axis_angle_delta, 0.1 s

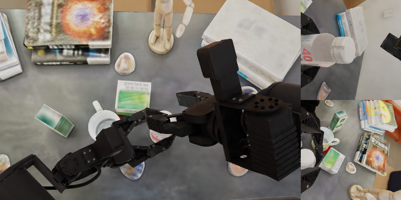R 298 17 252, 34 53 -78, 51 -80 -33, 70. L 285 13 110, 46 -80 -38, -87 -50 0, 58. Camera 150 43 849, 26 1 -97, 3 -100 0

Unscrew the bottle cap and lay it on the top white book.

right position: -0.5 0.7 -0.2; rotation: -0.45 0.59 -0.67 12.5; gripper: 7.0
left position: 0.0 0.0 0.0; rotation: -0.79 -0.33 0.52 0.1; gripper: 1.7
